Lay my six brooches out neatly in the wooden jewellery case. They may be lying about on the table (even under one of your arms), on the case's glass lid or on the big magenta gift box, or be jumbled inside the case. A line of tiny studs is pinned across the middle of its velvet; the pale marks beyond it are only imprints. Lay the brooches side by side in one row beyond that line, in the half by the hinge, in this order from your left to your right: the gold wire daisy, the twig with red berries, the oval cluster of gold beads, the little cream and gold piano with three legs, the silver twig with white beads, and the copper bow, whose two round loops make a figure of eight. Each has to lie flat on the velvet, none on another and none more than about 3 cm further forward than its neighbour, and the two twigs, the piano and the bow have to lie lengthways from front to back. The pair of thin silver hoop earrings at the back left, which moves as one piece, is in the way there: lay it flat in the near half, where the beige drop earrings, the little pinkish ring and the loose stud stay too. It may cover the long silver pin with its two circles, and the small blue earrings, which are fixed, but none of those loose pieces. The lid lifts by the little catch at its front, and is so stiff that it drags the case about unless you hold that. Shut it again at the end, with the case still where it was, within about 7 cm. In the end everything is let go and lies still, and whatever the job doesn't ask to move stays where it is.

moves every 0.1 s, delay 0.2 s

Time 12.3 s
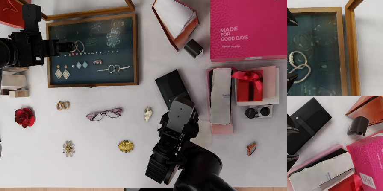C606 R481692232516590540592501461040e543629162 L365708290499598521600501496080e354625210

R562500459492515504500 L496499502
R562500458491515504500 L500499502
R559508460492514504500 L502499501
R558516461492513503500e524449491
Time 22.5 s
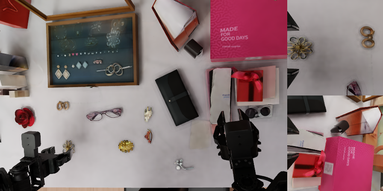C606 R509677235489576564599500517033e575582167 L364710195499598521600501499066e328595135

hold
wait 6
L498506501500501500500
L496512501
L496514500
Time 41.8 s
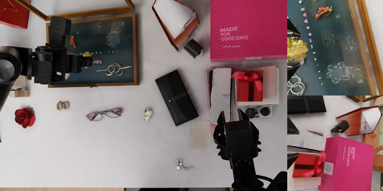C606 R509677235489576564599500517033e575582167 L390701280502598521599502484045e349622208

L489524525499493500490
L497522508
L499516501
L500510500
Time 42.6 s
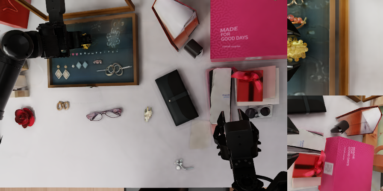C606 R509677235489576564599500517033e575582167 L384713296499598521600501503045e360620220

L500499501501499500514
hold
hold
L499499501500500500493
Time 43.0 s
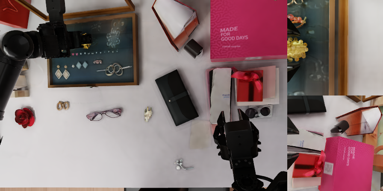C606 R509677235489576564599500517033e575582167 L384713296498598522600501504051e360620219

L500489500500500500491
L500479499500500500494
L514471485
L527467470500502500500
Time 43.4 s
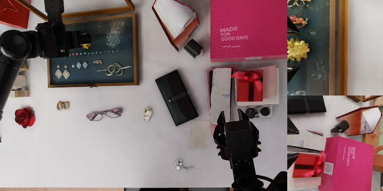C606 R509677235489576564599500517033e575582167 L384710296498598521600501504050e358621218

L540482456500505499493
L543495451501505499493
L547503445500505499495
L548502446500504499500e513523464
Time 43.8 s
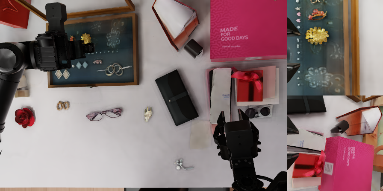C606 R509677235489576564599500517033e575582167 L395700283498598522600502501046e355626208

L550501446499505499500e516521466
L549501447499505499500
L548501447500504499500
L549501445500505499500
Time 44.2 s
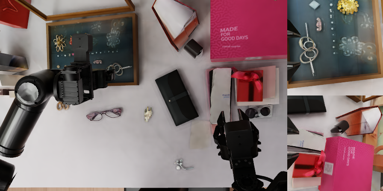C606 R509677235489576564599500517033e575582167 L414700262499598522600502494043e360635194

L549501444499505499500
L549502446499504499500
L539514456499503499500
L529526466
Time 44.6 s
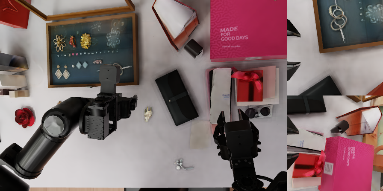C606 R509677235489576564599500517033e575582167 L433701241501597522599502489043e366640183

L513526482
L506520491
L501510499
L501502499
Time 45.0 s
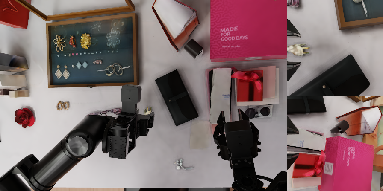C606 R509677235489576564599500517033e575582167 L442709230502598521599501486043e372642176

hold
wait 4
L501506501
L501513501500498500500
L500515500
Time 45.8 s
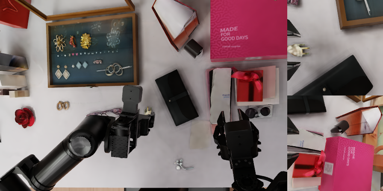C606 R509677235489576564599500517033e575582167 L442711230502598521599501486043e372642176

L500514499500498500500
L500511500
L500509498
L500505499499500500476
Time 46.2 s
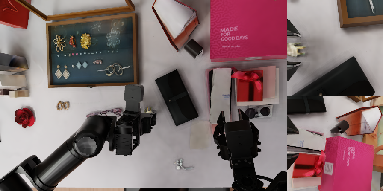C606 R509677235489576564599500517033e575582167 L443716231502598522599501489043e373642176

L499502500499500500476
L500501500500500500484
L500501500500500500492e497499504
L500501499500500500493e497499504
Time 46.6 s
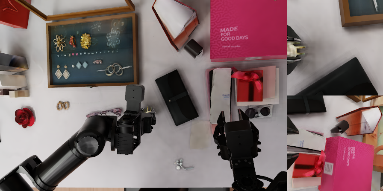C606 R509677235489576564599500517033e575582167 L443718231502598522599501490027e373642177

L497501500500501501493
L498501500
hold
hold
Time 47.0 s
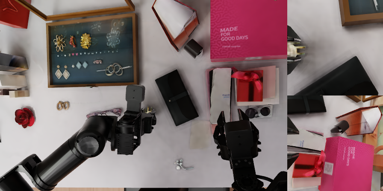C606 R509677235489576564599500517033e575582167 L443718231502598522599500489027e373642177

hold
hold
L499491499
L499481500
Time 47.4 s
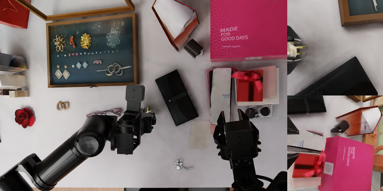C606 R509677235489576564599500517033e575582167 L443718231502598522599501489027e372642178

L496462511
L490449520
L478463541502497499490
L469482554502496499490
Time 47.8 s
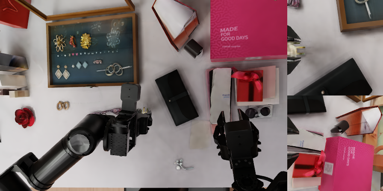C606 R509677235489576564599500517033e575582167 L440708232501598520599502489027e370641179

L462493559502496500490
L463496559502496500490
L462497558501496501490
L463497559501496500490
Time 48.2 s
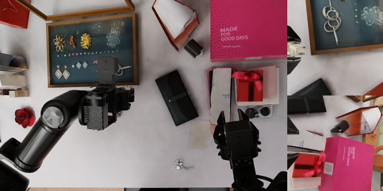C606 R509677235489576564599500517033e575582167 L428701251501598521600500493027e365638189

L463497559501496500490
L462497558500495500490
L463497558501496500490
L462498558501496501490
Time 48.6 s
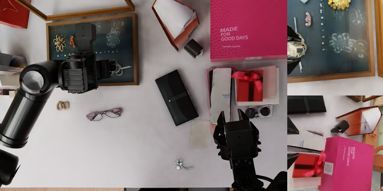C606 R509677235489576564599500517033e575582167 L413701274500598521600500499027e363632203

L470510546500497501490
L479521536
L492523517
L499518506
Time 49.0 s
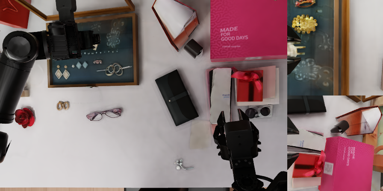C606 R509677235489576564599500517033e575582167 L398705295498598521600501503026e364624217

L504514500
L503509500
L503503501
L504500501
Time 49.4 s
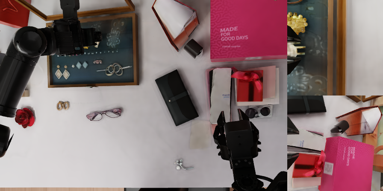C606 R509677235489576564599500517033e575582167 L396712297498598521600502504026e367622222

L504499501
L504499501
L504499501
L504499501
L504499501
L502499501
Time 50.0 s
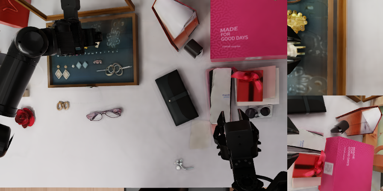C606 R509677235489576564599500517033e575582167 L396713297498598521600502504026e367621222

hold
hold
hold
L500499500501500500514
hold
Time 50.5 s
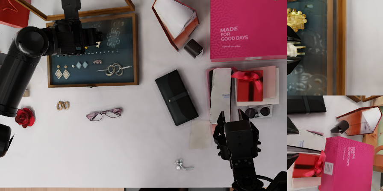C606 R509677235489576564599500517033e575582167 L397713297498598521600501503026e367622222

L498501499
L498500500500499500494
L499489499500499500492
L501479498500500500494
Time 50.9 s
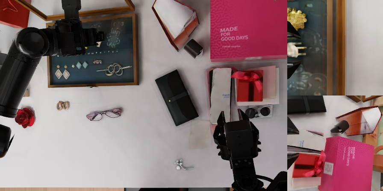C606 R509677235489576564599500517033e575582167 L397712297498598522600501503038e367622221

L514472482500506499500
L525469465500511499500
L534482450500518499519
L537495444501523500519
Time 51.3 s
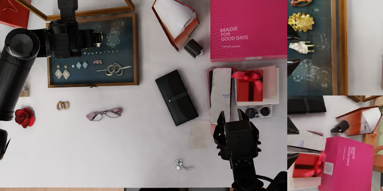C606 R509677235489576564599500517033e575582167 L400703292499598521600501499031e363623217

L539502439500526500513
L539502439499526500500
L539501440500525500500
L539501440500525500500
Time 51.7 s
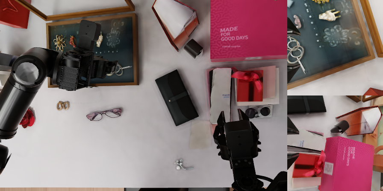C606 R509677235489576564599500517033e575582167 L415700270506598521594501467049e359628208

L539501438499526500500
L540500439500526499500
L542499439500525499500e506502502
L541499438499525499500e511501508
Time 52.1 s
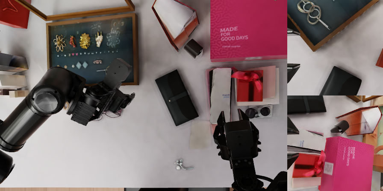C606 R509677235489576564599500517033e575582167 L430700246512598517576502435049e360631203

L539499441500526500500
L540499440500526500500
L541498440500526499500
L539499440500526499500e533503511
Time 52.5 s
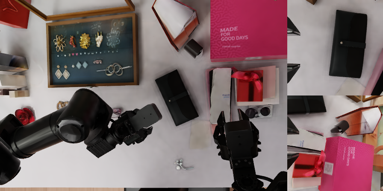C606 R509677235489576564599500517033e575582167 L446701222518598511549501413049e366633204

L539500439500525499500e538500513
L537501441500525500500
L529515453500517500500
L521528465500510500500
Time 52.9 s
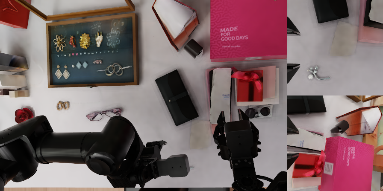C606 R509677235489576564599500517033e575582167 L462701197522598504514501401049e380635207

L508527480499505501500e515495508
L503519492e508494512
L499510503
L500502499
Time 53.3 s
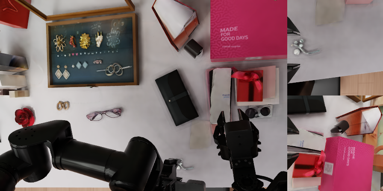C606 R509677235489576564599500517033e575582167 L470710185522598500502500400049e390635208

L501499498
L501499498
L501499498
L501499499
L501499499
hold
L501506500500499500500
L502512501
L500514501500499501500
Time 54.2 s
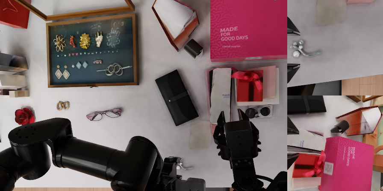C606 R509677235489576564599500517033e575582167 L470712186522598501502501400049e390634209

L499513501
L499510501
L499508501
L500504502501499500476
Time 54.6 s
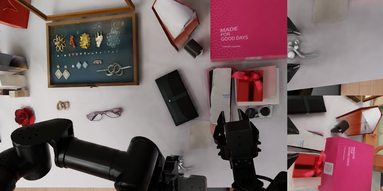C606 R509677235489576564599500517033e575582167 L470716186521598501503500400049e391634209

L500502501501499500476
L500501500500500500484
L499501501500500500492
L499501501500500500492
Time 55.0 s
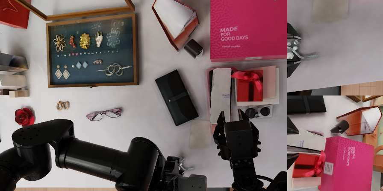C606 R509677235489576564599500517033e575582167 L470718186522598502503501400034e391634209

L499501501500500500492
L498501501
L498501501
hold
hold
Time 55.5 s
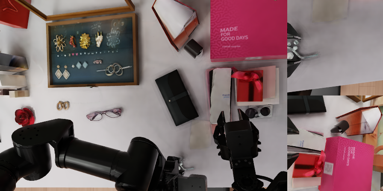C606 R509677235489576564599500517033e575582167 L471718186522598501503501400034e391634209

hold
L499491501
L499481501
L498462510500498499490
L493449518499496499490
L484463538500486498490
L477482552500478498490e461488514
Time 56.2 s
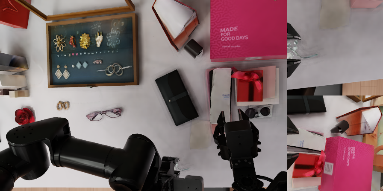C606 R509677235489576564599500517033e575582167 L467708189520598502504501400034e387634210

L469494557500475499490e458485515
L470496562502475499490
L469497558500475500490
L470497558500474500490
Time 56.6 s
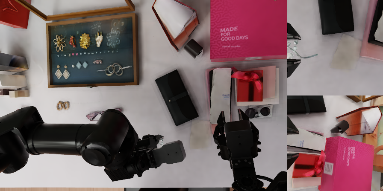C606 R509677235489576564599500517033e575582167 L456701209520598508534501406034e373630213

L469498560501474499490
L469498559500474499490
L469498557500474500490
L468498559501474500490e491497497
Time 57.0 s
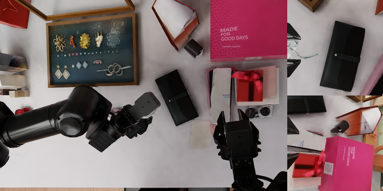C606 R509677235489576564599500517033e575582167 L443701233515598515566501425034e361626213

L468498558500474499490e494499498
L468499557499474499490
L468499558500474500490
L468498559501474500490
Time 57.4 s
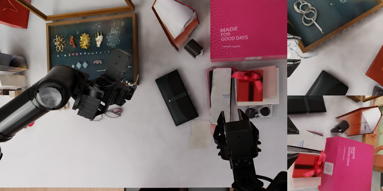C606 R509677235489576564599500517033e575582167 L429701257509598519589501454034e357624213

L470498558500475499490
L470499558500475499490
L477511548501482499490e519498514
L484523535500490499490e523499514
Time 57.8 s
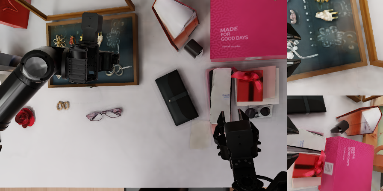C606 R509677235489576564599500517033e575582167 L415701281500598521599502490034e358622217

L494525515499495499490
L499519505
L504514499
L504509499
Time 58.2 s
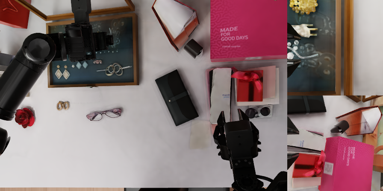C606 R509677235489576564599500517033e575582167 L408709293498598522600501504034e365621221

L505504500
L505500501
L505499501
L505499501
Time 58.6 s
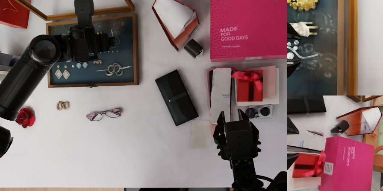C606 R509677235489576564599500517033e575582167 L408713293498598522600502504034e367622221

L505499500
L505499500
L503499500
L502499500
hold
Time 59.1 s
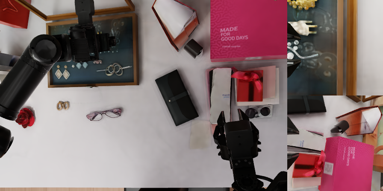C606 R509677235489576564599500517033e575582167 L408713293498598522600501504034e367622222

hold
hold
L501500500500500500514
L501500500500500500505
hold
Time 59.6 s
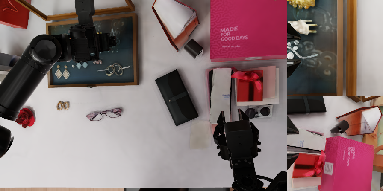C606 R509677235489576564599500517033e575582167 L409713293498598522600501504035e367622222

hold
L498489499
L498478498
L486471486500509500500
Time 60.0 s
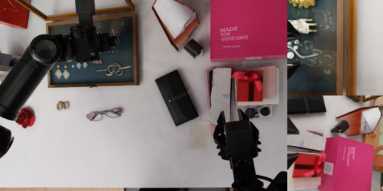C606 R509677235489576564599500517033e575582167 L409712293498598522600501504039e366621221

L475469473500518500500
L466482467500525501512
L469494464500531500512
L467500462500533501508
